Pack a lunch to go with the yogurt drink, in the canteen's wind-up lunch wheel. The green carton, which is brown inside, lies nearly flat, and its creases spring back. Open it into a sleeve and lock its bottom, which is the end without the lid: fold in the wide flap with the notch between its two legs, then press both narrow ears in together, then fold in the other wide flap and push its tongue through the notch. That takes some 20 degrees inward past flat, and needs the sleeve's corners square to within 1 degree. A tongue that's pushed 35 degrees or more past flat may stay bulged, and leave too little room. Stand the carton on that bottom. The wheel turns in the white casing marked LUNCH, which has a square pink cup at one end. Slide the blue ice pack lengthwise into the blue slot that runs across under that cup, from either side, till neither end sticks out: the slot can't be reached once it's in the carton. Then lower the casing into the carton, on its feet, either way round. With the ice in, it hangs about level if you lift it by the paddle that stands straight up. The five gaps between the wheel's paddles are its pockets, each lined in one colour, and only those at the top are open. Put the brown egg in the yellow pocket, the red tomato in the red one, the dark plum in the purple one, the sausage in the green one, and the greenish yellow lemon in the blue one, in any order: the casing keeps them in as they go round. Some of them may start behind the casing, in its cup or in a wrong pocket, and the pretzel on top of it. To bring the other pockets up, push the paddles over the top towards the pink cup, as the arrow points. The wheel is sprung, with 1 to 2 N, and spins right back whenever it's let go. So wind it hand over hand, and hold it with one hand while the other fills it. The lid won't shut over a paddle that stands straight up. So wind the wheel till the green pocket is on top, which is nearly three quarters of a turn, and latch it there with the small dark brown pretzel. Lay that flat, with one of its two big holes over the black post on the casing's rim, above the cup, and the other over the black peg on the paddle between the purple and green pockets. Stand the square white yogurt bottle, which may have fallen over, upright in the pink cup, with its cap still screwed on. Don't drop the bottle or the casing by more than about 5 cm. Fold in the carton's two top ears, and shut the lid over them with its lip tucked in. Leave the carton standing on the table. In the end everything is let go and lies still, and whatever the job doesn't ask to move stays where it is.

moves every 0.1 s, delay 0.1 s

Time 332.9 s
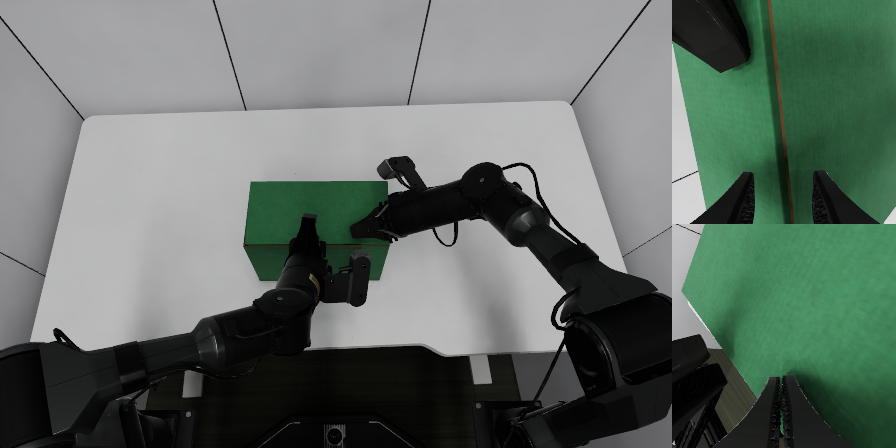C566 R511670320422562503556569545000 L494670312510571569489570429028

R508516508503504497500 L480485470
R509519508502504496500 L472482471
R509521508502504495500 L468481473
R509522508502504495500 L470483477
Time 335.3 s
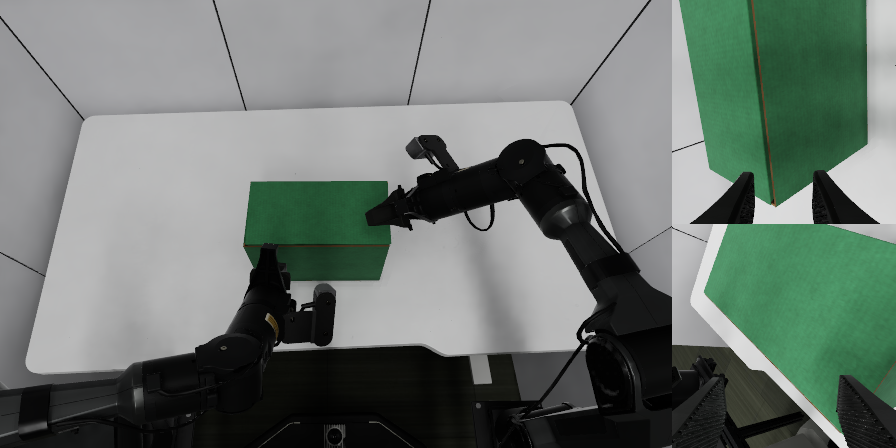C566 R521657321424565504560568543059 L482661299510571570490570430028

R508485509506504500500
R506486509506504500500
R506486509506504500500
R506486509506504500500
R505487508506503500500
R505487509506503500500
R505487509506503500500
R505487509506504500500
R505487509506504500500
R506487509506504500500
R505487509506504500500
R505487509506504500500
R505487509506504500500
R505487509506504500500
R505487509506504500500
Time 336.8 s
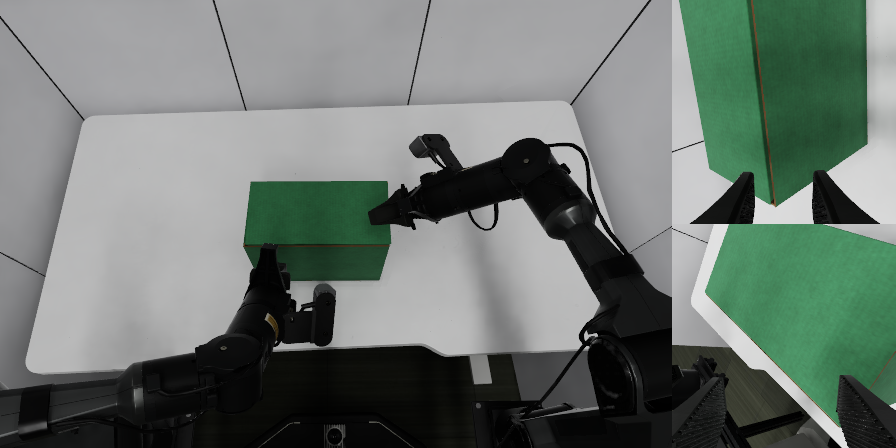C566 R522656321424565505560567543059 L482661299510571570490570430028

R505489509506503500500
R504493507504502499500
R502497505
R502499503
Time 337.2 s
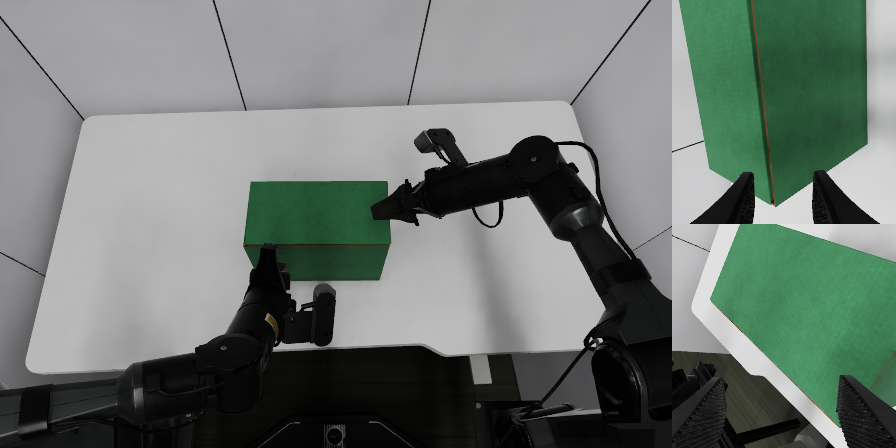C566 R523654322424565508561566544059 L482661299510571570490570430028

R501499503
R501499503
R501499503
R501499503
R501499503
R501499502
hold
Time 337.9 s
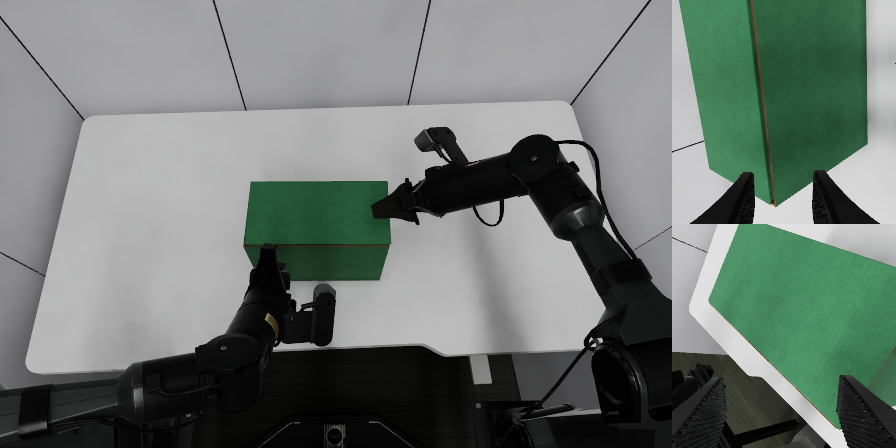C566 R523653323424565509561565544059 L482661299510571570490570430028

hold
hold
hold
hold
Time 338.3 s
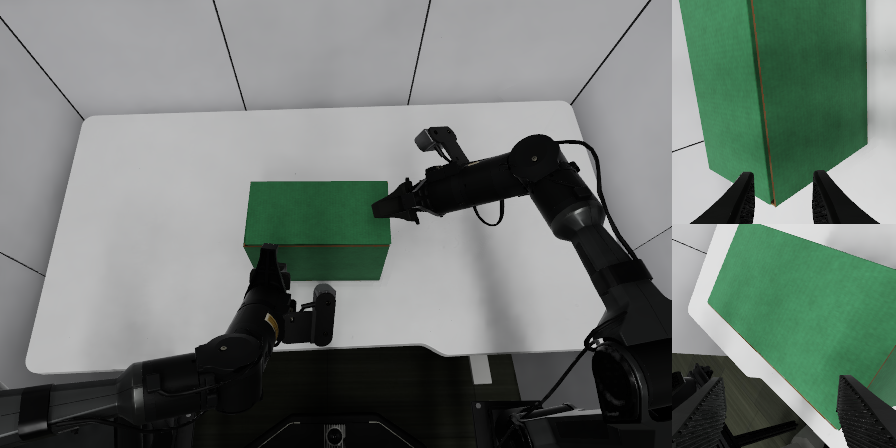C566 R523653323424565509561565544059 L482661299510571570490570430028

hold
hold
hold
hold
